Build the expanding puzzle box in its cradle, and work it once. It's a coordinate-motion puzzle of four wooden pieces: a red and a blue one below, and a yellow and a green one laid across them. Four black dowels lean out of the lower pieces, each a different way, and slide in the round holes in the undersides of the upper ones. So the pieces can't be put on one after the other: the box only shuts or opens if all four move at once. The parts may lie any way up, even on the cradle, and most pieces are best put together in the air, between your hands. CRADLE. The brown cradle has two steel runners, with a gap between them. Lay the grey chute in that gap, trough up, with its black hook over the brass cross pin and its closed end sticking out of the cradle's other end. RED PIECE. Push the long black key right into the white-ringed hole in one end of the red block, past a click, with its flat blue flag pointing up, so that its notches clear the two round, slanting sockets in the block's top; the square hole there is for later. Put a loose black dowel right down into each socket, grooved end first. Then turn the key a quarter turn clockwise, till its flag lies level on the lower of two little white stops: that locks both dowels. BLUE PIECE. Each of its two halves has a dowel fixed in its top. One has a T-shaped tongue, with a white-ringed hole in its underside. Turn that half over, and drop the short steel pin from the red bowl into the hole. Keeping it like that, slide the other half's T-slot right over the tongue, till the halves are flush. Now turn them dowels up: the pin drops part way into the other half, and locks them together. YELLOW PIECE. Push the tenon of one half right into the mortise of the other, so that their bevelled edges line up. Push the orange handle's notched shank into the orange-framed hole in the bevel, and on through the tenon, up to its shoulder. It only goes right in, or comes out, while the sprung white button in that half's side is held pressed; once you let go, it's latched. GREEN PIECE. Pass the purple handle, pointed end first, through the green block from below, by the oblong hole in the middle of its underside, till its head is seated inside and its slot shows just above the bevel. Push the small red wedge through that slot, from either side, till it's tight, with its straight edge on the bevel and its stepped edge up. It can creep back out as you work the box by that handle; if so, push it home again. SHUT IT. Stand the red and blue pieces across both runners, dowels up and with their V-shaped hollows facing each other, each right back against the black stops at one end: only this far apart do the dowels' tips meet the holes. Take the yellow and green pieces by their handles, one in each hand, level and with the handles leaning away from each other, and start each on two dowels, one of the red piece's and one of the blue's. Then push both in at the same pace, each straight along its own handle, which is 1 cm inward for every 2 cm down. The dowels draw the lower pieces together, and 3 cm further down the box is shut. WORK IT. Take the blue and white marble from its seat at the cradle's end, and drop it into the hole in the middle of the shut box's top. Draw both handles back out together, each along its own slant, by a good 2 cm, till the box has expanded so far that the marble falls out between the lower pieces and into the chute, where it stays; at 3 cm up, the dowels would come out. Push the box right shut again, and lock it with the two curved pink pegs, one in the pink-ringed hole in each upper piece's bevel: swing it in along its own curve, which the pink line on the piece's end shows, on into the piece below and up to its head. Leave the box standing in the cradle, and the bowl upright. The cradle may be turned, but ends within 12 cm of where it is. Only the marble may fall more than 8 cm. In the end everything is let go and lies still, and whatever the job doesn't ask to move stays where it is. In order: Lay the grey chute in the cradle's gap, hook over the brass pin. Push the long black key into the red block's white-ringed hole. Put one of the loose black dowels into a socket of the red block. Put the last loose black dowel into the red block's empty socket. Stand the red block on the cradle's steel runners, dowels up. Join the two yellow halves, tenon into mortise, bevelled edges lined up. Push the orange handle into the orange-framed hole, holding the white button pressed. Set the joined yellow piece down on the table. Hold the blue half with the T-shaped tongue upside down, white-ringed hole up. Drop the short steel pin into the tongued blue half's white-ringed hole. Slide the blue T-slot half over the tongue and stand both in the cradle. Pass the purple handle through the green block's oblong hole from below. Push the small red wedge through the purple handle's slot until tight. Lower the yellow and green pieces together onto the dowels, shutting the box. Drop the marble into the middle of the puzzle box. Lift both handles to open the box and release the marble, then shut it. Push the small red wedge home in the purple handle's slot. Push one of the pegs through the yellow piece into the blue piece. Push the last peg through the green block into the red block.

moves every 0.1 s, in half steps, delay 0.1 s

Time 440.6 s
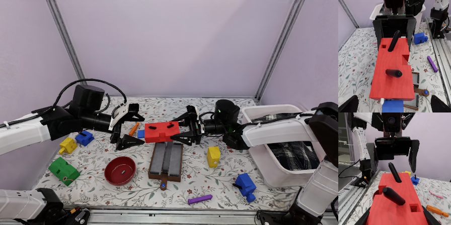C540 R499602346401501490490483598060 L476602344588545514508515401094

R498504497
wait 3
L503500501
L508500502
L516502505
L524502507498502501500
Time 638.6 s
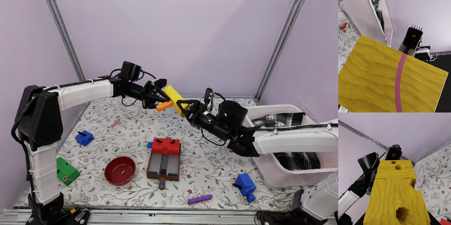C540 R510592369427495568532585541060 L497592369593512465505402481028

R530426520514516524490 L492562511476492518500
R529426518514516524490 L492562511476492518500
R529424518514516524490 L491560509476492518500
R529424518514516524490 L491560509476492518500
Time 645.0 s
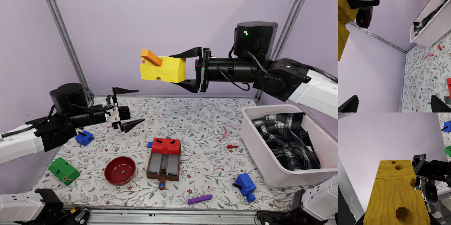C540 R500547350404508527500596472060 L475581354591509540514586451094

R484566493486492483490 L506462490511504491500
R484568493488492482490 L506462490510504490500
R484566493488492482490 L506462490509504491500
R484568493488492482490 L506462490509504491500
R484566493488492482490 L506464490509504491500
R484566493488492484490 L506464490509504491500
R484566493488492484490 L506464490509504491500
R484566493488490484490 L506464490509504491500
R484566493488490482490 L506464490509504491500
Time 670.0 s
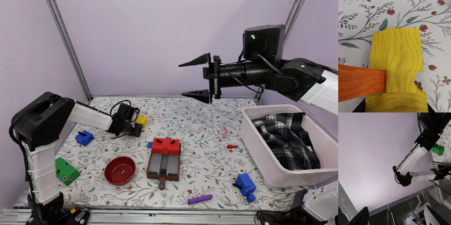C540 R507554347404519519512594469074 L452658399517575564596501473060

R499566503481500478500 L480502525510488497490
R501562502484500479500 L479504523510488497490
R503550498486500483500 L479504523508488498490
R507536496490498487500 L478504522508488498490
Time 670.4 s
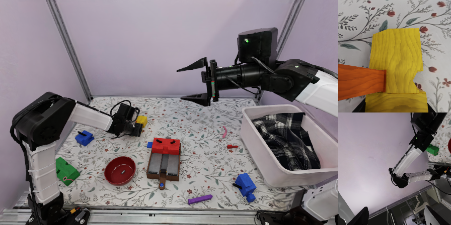C540 R507559348405524518516592465074 L452658400518574564596501473060

R506526494492500491500 L478504522508488498490
R506524494493498492500 L478504522508488498490
R506522494493500492500 L477504520508488498490
R506522494493500492500 L477504520508488498490
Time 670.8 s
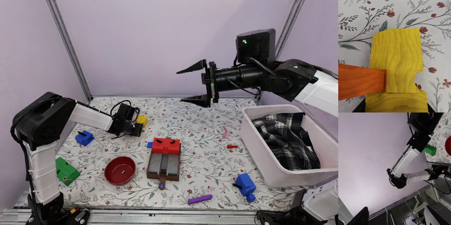C540 R507560348405525518517592464074 L453658400518574565596501473060

R506522494493500492500 L477504520508488498490
R506522494493498492500 L477504520508488498490
R506522494493500492500 L477504520508488498490
R504522495493500492500 L477504520506488499490
R504518495494500494500 L477504520506488499490
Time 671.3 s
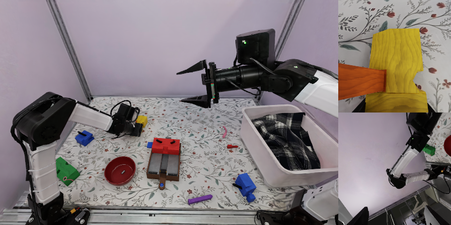C540 R507560347405526518518591463074 L453659400518574565596501473060

R504518495494500494500 L477504520506488499490
R504518495494500494500 L477504520508488498490
R505518497494500494500 L477504520508488498490
R505518497494500494500 L477504520506488499490
R504516495494498494500 L476504518506488499490
R505516497494500494500 L477502520506488499490
R504516495495500496500 L477504520506488499490
R505514497497500495500 L477504520506488499490
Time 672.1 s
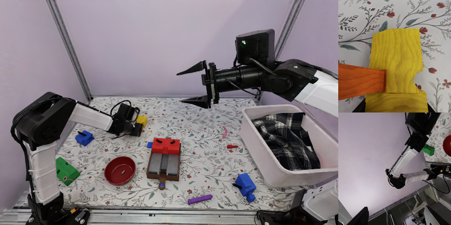C540 R507560347405526518519591463074 L453659400518574565596500473060

R503514498497500495500 L476504518506488499490
R503514498497498495500 L477502520506488499490
R505514497 L477504520506488499490
R504514495495500496500 L477504520506488499490
R503514496495500496500 L477504520506488499490
R504514495495500496500 L476504518506488499490
R503514496495500496500 L476504518506488499514
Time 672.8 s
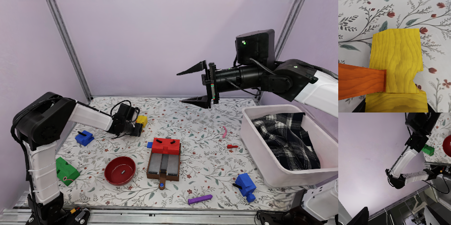C540 R507561347405527518519591463074 L453659400518574565596500473060

R503514496495500496500 L476504518506488499513
R504514495495500496500 L477502520508488498513
R503514496495500496500 L479494521509488495500
R503514496495500496500 L483484523510490494500
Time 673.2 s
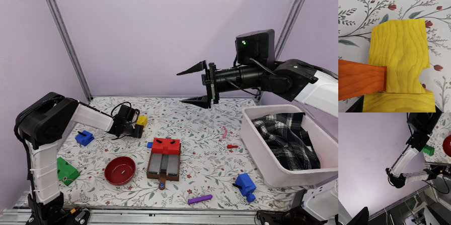C540 R507561347405527518519591463074 L451661400516576563597501474072

R503514496495500496500 L488484520510492494500
R503514496495500496500 L490484519510492494500
R504514495495500496500 L490484519510492494500
R505514497495500496500 L490484519510492494500
R503512498 L488482520510492494500
R503508496 L490484519510492494500
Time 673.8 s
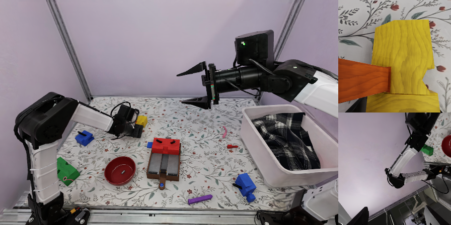C540 R507561347405527517519591463074 L451661400516576564597501474072

R503508496 L490484519510492494500
R503506496 L490484519510492494500
R503506498 L492484518509492495500
R503506498 L490484519509492495500
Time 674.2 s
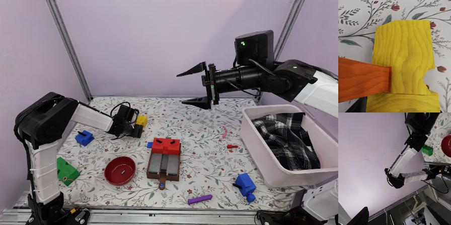C540 R507562347405528517520591463074 L451661400516575564597501475072

R503506496 L492484518509492495500
R503506496 L492484518510494497500
R503506496 L492484518510494497500
R503506498 L492482518510494497500
R503506498 L492482518510494497500
R503506498 L492484518510494497500
R503506496 L492484518510494497500
R503504498 L492484518510494497500
R503504496 L492484518510494497500
R503502498 L490484519510494497500
R503502496 L492484518510494497500
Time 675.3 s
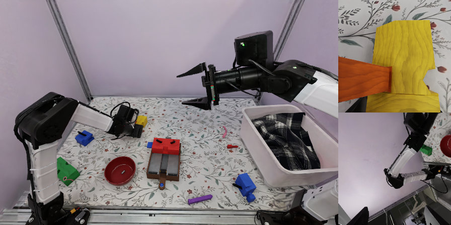C540 R507562347406528517520590462074 L451661400516575564597501475072

R503502496 L494484515507494496500
R503502498 L497486511507496496500
L499488510507496496500
L499488510507496496500
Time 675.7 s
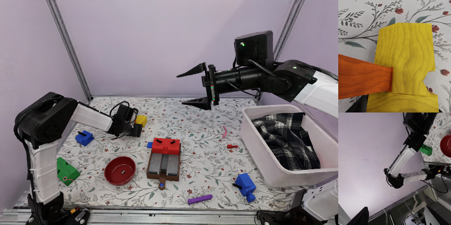C540 R507562347406528517520590462074 L450661401515574565597501476072

R503502496 L499488510505496497500
R503502496 L499488510505496497500
R504512503500500496500 L500482504505498497500
R506520506500500491500 L503478501505498497500
R509546516502498483484 L500464491505498497500
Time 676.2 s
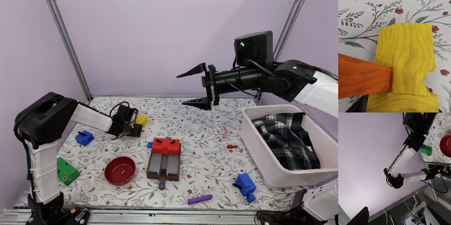C540 R507562347406528517520590462074 L450661401515574566597501477072

R514568524501498474484 L498452480505498497500
R518588531502498467489 L496438472505498497500
R520600532502496462500 L499426469505498497500
R524598526502494462500 L500424470505500497500
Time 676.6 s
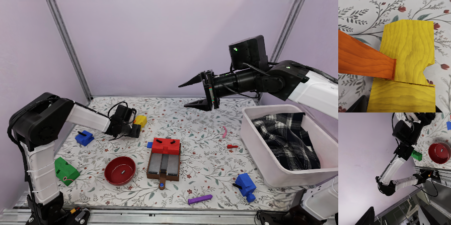C540 R509571351410539517530587462059 L448658399514574566598501478072

R529596523504492461500 L502434471
R534594520504492461500 L503446469
R537594521503490460500 L505454468
R542594518501488461500 L507462471
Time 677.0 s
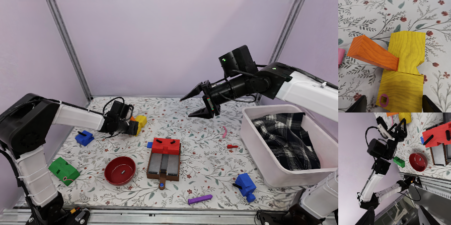C540 R513585354417554514546580463058 L447651396514573567598501479072

R547596515500486459500 L510464476
R547586510499486462500 L511466482
R553580505497484463500 L510472485
R557580500496480461500 L511474487
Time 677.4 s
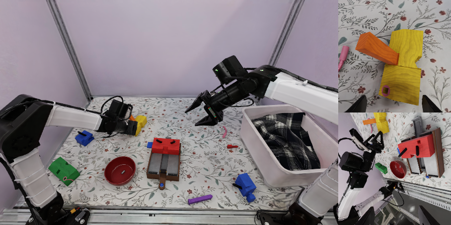C540 R519599357428569509562570464058 L446648394513574566598502479072

R556572498496480463500 L512476489
R560570492493478463500 L513476490504502495500
R564566487494476464500 L514476492504502495500
R559556487493478467500 L514474492504502495500
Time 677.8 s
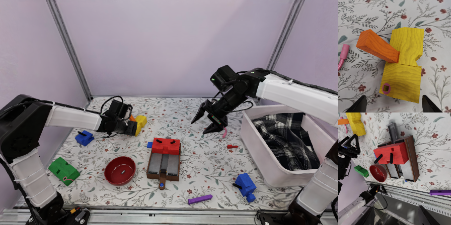C540 R527611357441580500576556468058 L446649393513574566598502479072

R566558484493474467500 L515472494504502495500
R571562479491472464500 L515472494504502495500
R568558478490474466500 L515472494504504495500
R576560471489472465500 L515472494506504494500
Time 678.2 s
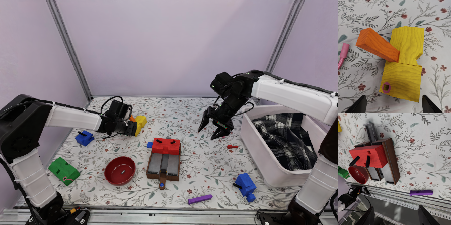C540 R534618356451587493585546474058 L446649393513574566598502479072

R581562464487470464500 L513472495506504494500
R578558463488472466500 L513472495506504494500
R584558458482468464500 L514470497506504494500
R587554456481466462500 L517470497506504494500
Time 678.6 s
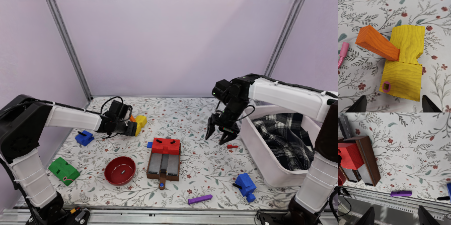C540 R543627353466593485594532486058 L446649392512575565598502479072

R578544459481470467500 L517468497506504494500
R584542453477466467500 L515468498506504494500
R590538448474462466500 L515468498506504494500
R577530453477470472500 L517470497506504494500
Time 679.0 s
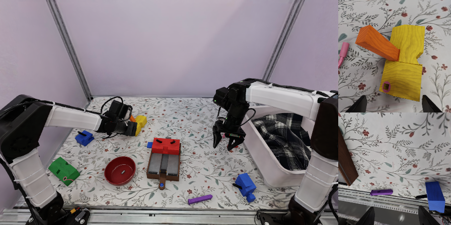C540 R552633349480595476598521498058 L446649392512575565598502479072

R583526447473466472500 L515468498506504494500
R582520445471466473500 L515468498506504494500
R573516450472470474500 L515468498506504494500
R568518450473474476500 L515468498506504494500
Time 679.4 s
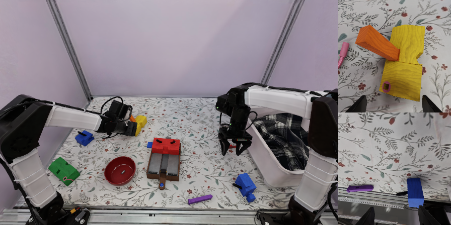C540 R560638345493594467599512511058 L446649392512575565598502479072

R560516451475476480500 L517468497506504494500
R558516452478478480500 L515472498506504494500
R548510459479484482500 L512482498504502495500
R541508463482486485500 L510492497
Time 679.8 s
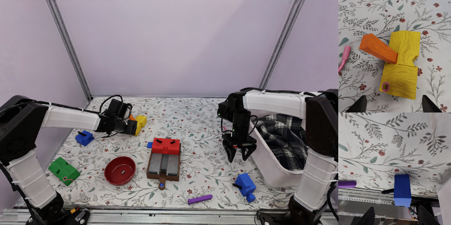C540 R566641341502592460598507521058 L447646392514573567598501479072

R536506466483490486500 L508496498
R535508464483492486500 L508496498
R533506468484492488500 L508496498
R528504473487494489500 L508496498
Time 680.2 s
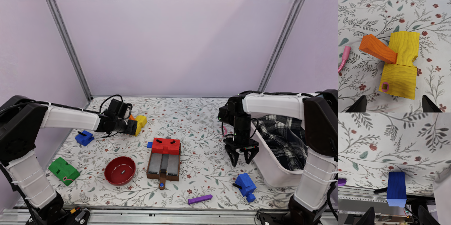C540 R569643338506590457597505525058 L447646392514573567598501479072

R523506476490494490500 L508496498
R520508478491496491500 L508496498
R518506479492496491500 L508496498
R515502482493496492500 L506496499
